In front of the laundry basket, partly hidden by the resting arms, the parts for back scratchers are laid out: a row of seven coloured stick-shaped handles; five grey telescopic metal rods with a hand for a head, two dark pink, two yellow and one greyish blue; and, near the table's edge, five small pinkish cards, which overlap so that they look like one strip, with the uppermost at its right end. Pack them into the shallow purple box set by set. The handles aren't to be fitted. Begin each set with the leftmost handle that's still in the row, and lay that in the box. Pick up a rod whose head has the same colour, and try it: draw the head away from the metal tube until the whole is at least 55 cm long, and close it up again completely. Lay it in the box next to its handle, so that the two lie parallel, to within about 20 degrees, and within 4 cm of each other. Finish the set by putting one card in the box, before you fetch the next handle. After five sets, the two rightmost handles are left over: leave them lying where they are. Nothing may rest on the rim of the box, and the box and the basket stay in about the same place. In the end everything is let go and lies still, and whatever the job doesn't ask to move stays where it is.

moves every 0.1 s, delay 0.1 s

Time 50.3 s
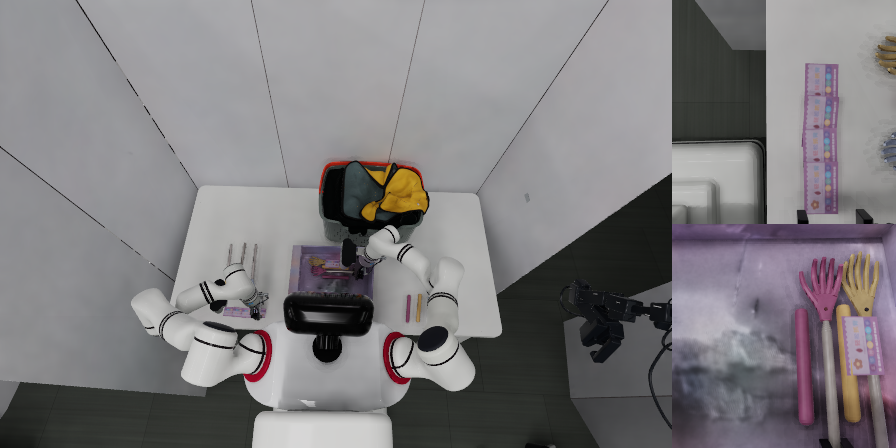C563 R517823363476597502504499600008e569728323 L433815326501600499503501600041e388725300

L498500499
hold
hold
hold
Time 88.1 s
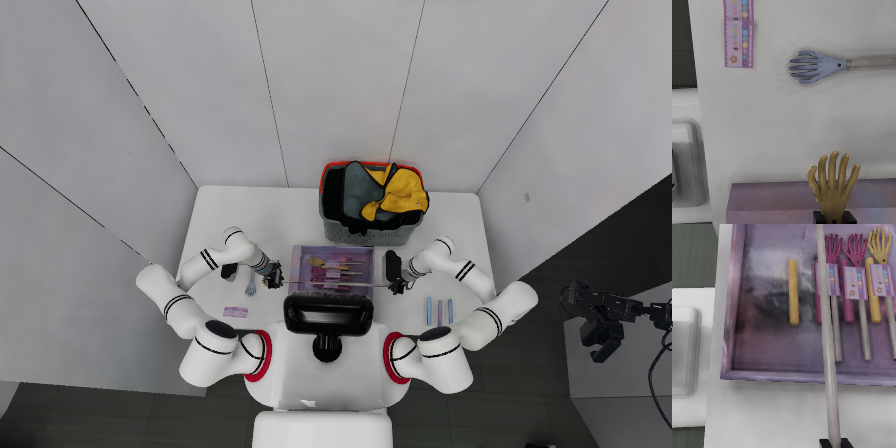C563 R546799343475597502502499600008e603715303 L452798346522598499506500600015e392717314

R531502499 L470501499
R522501499 L479501500e493500489
R512501498 L489501500e497503493
R508501498 L494501499
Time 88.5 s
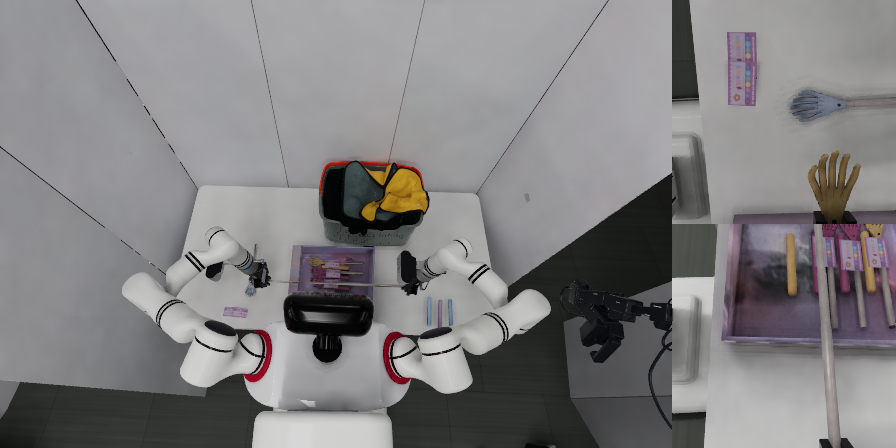C563 R557799342475597502503499600008e608712298 L441798346522598499505500600015e387715308

R505501498 L496501499
R504501499 L496501500
R504501499 L496501500
R504501499 L496500499
R504501499 L497500499
R503501499 L498500500
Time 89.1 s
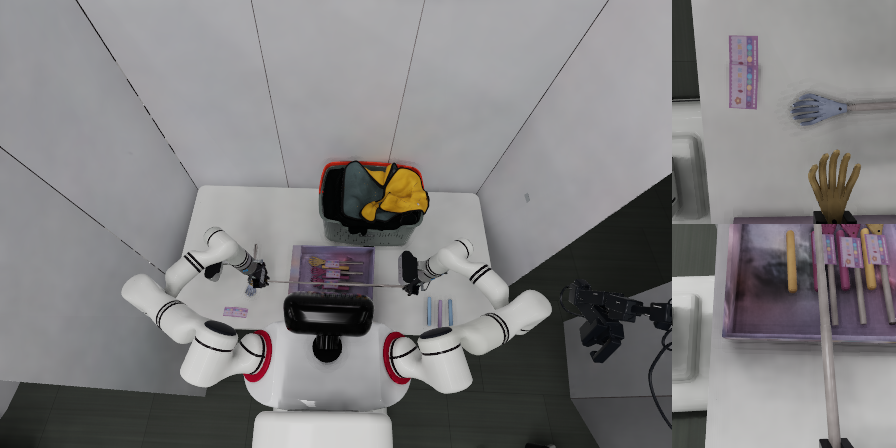C563 R558800342475597501504499600008e608712297 L440799346521598499505500600015e387716308

R502501499
R502501499
hold
hold
hold
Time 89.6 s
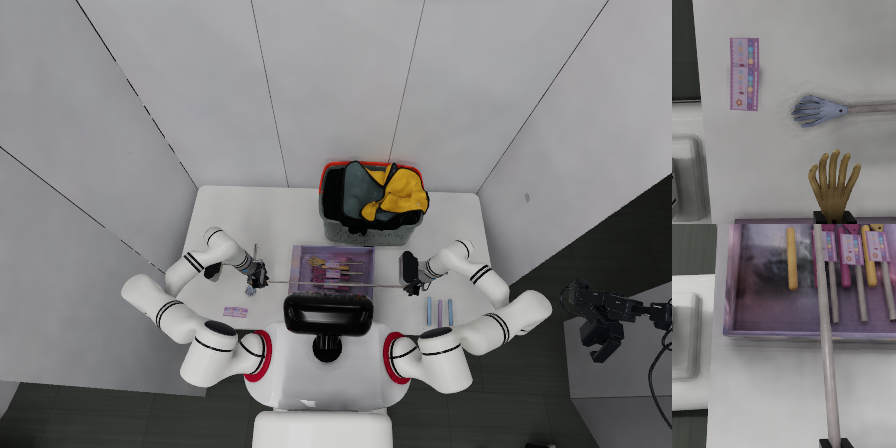C563 R559800342476597501504500600008e608712297 L439799346521598499504500600015e387716308

hold
R495500500 L505500500
R490500500 L510500500
R476499500 L523500499
R462498501 L536500498
R450497502501498503493 L548499498500502497490
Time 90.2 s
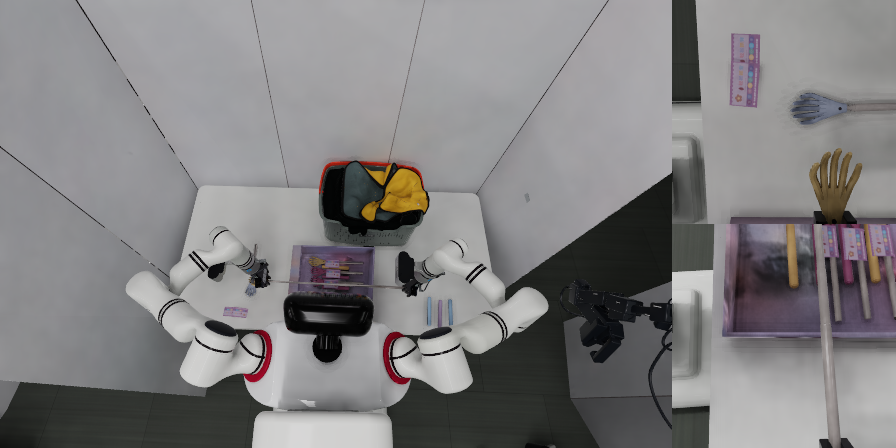C563 R556801341479598500506501600008e606713300 L443799347519598499502500600015e390717311

R446496502501498504493 L552498498500502497490
R445496501501498504493 L554498498500502498490
R444496500501498503493 L554498498500503498490
R443496500501498503493 L553498497500503497490
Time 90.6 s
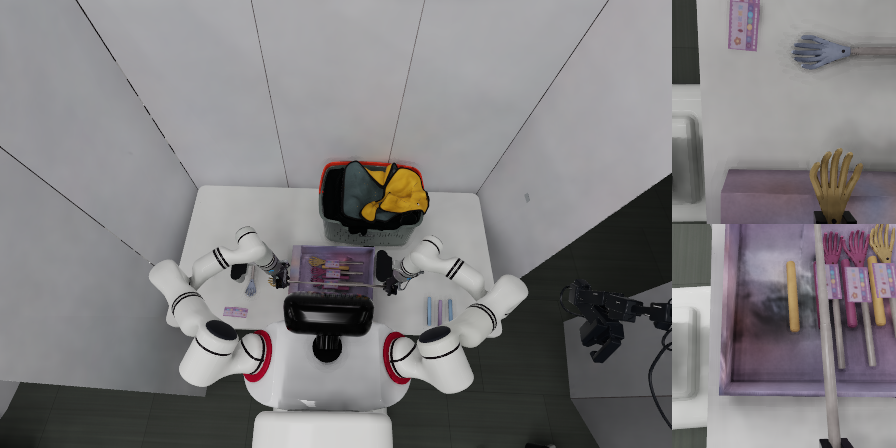C563 R540801342479598501506501600008e598717309 L460799346519598500502500600014e400720319

R444496500501498503493 L553499497500502497490
R448496499500498503493 L549499496500502498490
R452496499500498504493 L546498496500502498490
R462497499500498504493 L535498496500503498490
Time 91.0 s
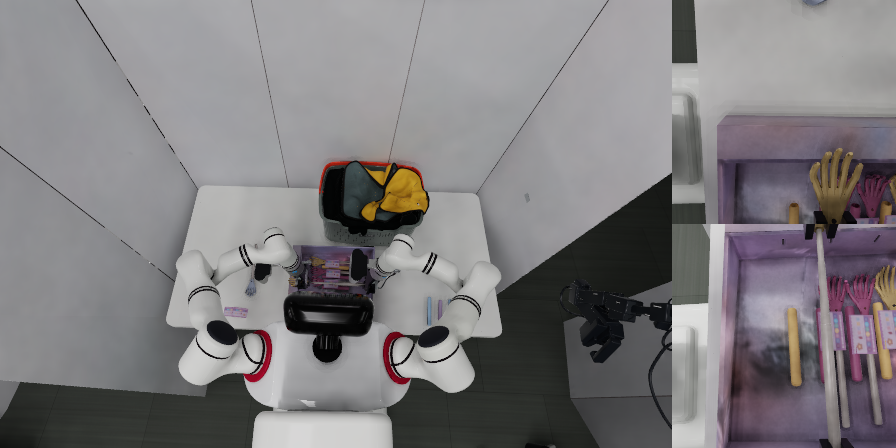C563 R522801344479598501506500600008e587721318 L477799346519598500502500600014e412722326

R471497498500498503493 L526498496500502498490
R479497498 L518499497
R484497498 L514499497
R488497498 L510499497
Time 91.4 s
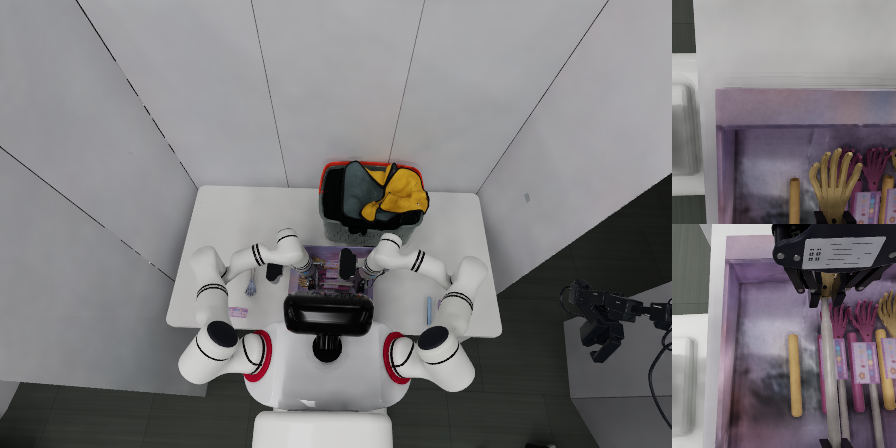C563 R515801344478598501505500600008e581722321 L484799345519598500503499600014e419723328

R490497497 L508499496e503505498
R491497497 L507499496
R491497497 L507499496
R490497498 L506499497
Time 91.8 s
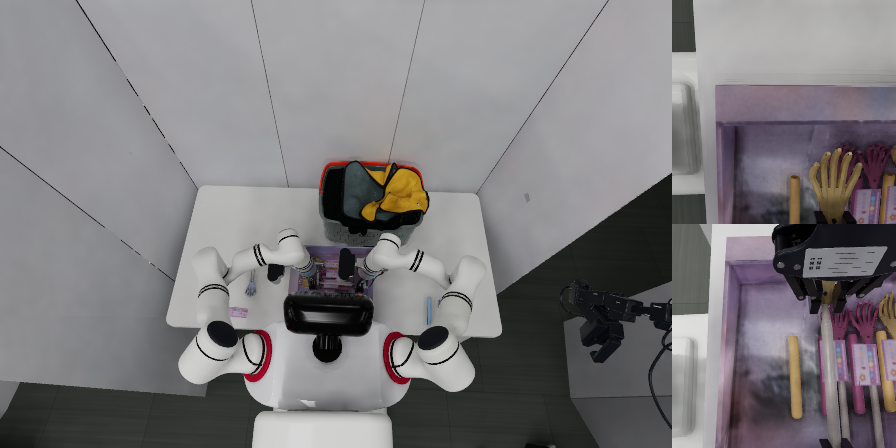C563 R515801344478598501504500600008e581722322 L485799345519598500503499600014e419724328

R490497498 L505499497
R492497499 L503499498
R494498499
R495498499
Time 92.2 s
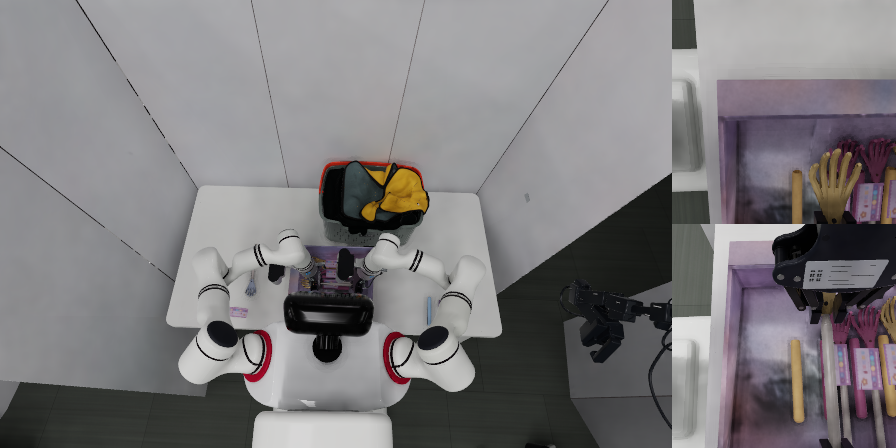C563 R514800344477597501504500600008e580722322 L486799345520598500503499600014e420724328

R495498500
R496498500 L501500500499500499529
R496498500 L501499500500500499529
R498499500 L496489500500500500523
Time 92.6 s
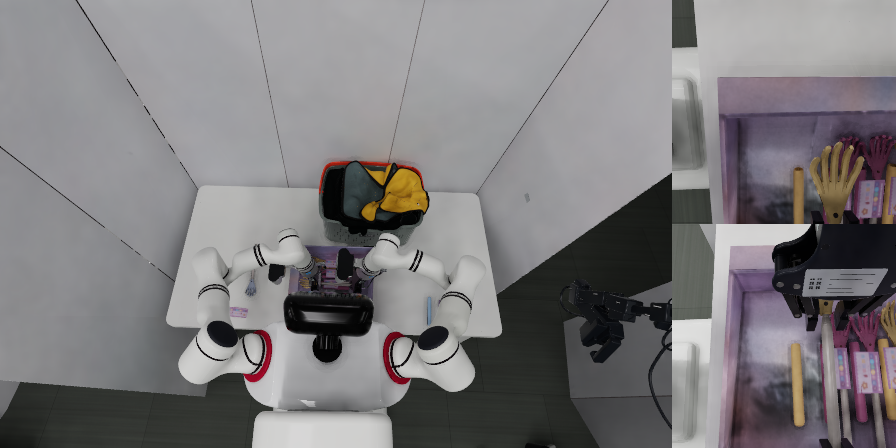C563 R512800344475597501504500600008e580722322 L487798344522598499504500600028e419724328

R504502499 L490480501500500502506
R508508499 L468485496500500503500
R511514499 L448494488501501505500
R513532499 L431509482500501507500
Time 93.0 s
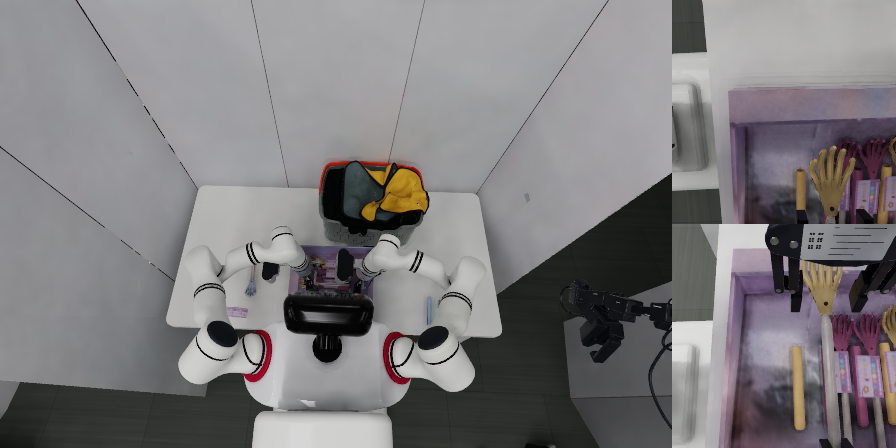C563 R513801343475597501503500600008e581723321 L480793342520598499505500600042e414721327

R513547500 L430517480500501507500
R507547498 L427522478500500507500
R499540498 L429521479500501507500
R497526499 L428521478499500507500
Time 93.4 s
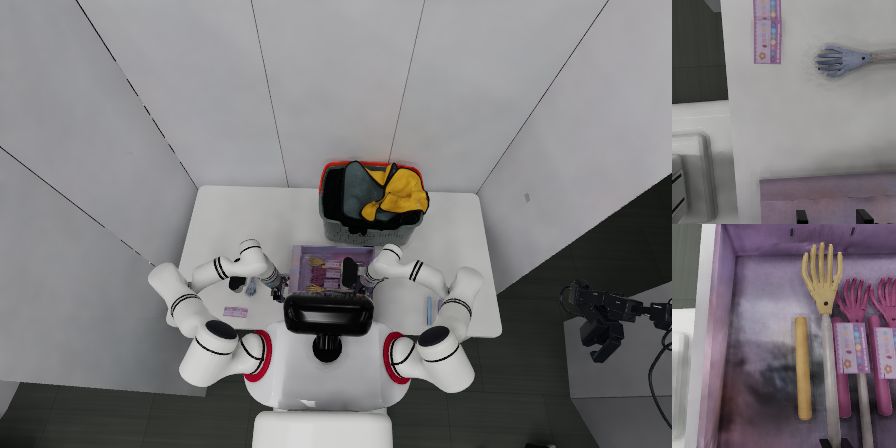C563 R516818343476597501503500600008e581729316 L452799335512599500509499600042e395721314

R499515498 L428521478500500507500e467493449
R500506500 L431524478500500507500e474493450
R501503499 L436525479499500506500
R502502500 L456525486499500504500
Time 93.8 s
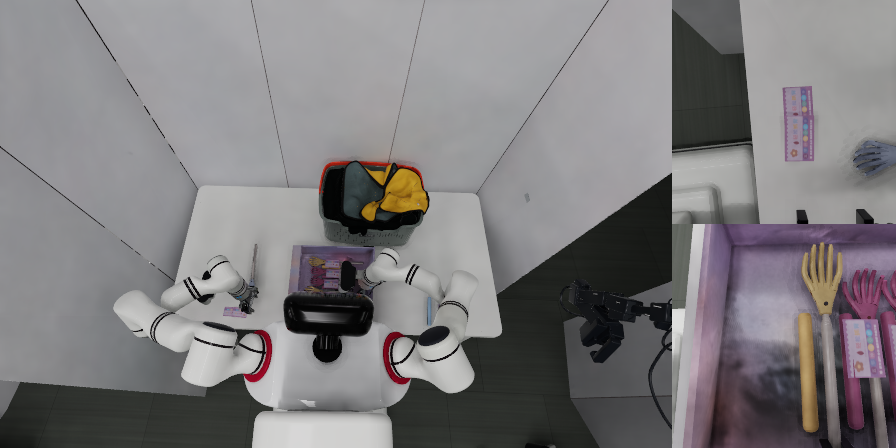C563 R515823343475597501503500600008e579732315 L425808328504600500512499599042e382718296

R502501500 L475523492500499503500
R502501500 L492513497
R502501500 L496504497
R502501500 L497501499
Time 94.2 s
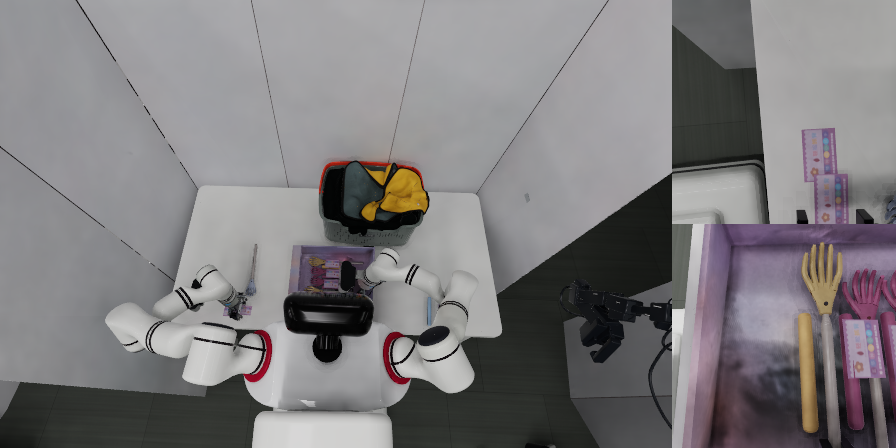C563 R515823343475597501503500600008e579732315 L417815326501600501511499599042e380718289

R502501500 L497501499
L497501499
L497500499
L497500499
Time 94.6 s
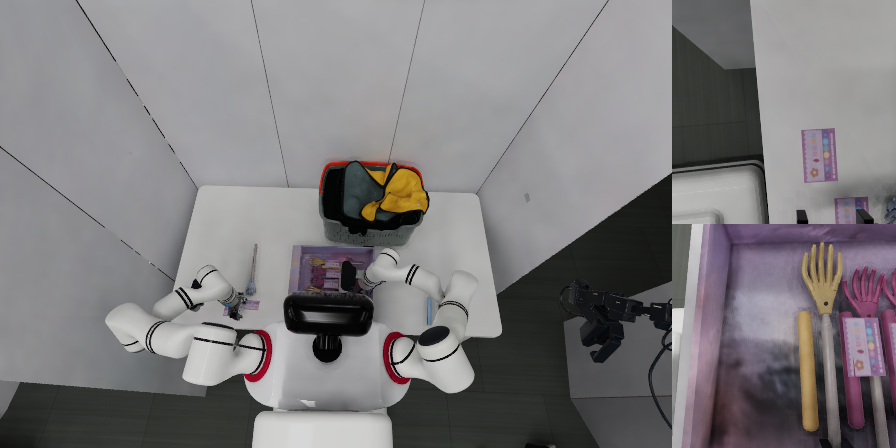C563 R515823343476597501504500600008e579732314 L417815326501600501511499599042e380718289

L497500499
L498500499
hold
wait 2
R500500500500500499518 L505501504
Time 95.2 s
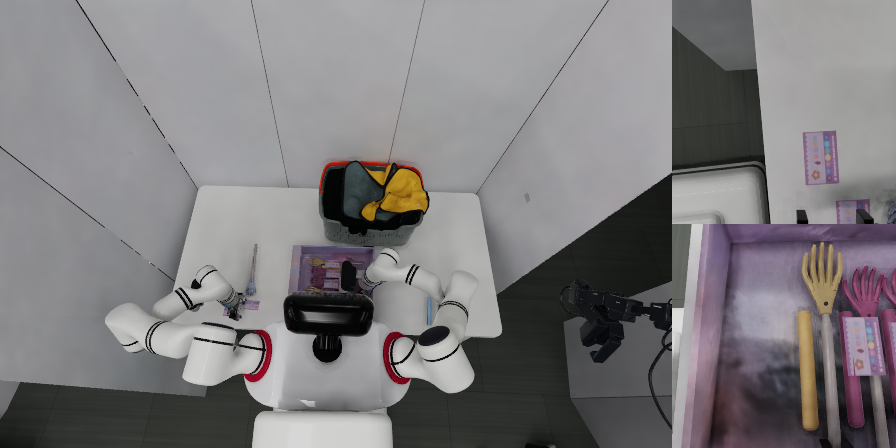C563 R515823343476597501504500600008e579732315 L416815326500600501511499599042e380718289

R500499500500500499518 L511502508499499500500
R501487500500500500514 L524506518500498500500
R504476499 L533510523500497500500
R510456502 L525518516
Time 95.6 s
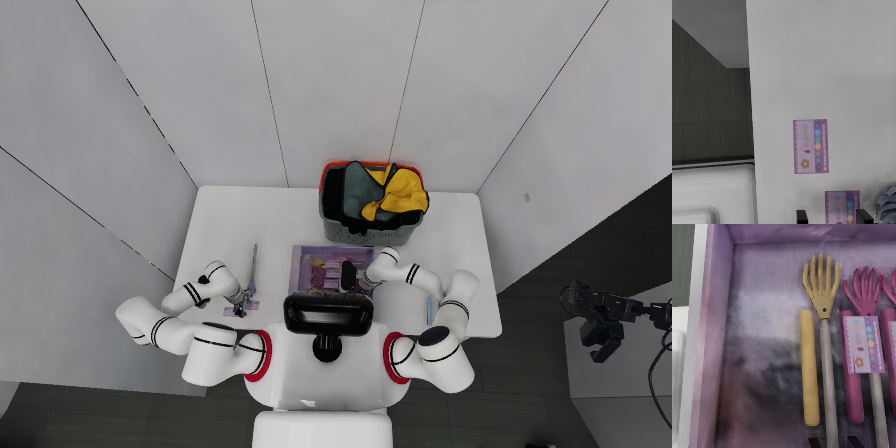C563 R516820343476597500504501600025e580730315 L421817330499600499508501600042e384722294

R515441502 L511524507
R514450503 L503518501
R511467502 L504509501
R505484500 L502504501
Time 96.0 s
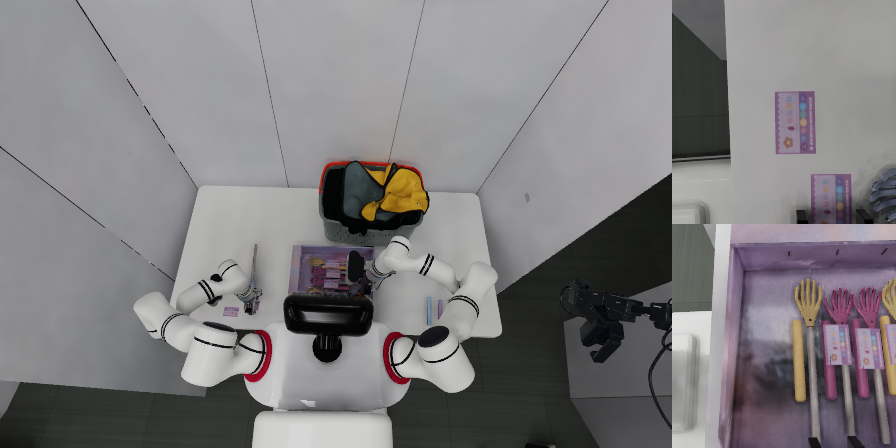C563 R521801343476597500504501600025e587722318 L426824333499600500507500600042e389727298

R501494501 L502502500
L502502500
L502502500
L502502500
L502502500
L502502500
L502502500
L502502500
L502502500
L502502500500500499479
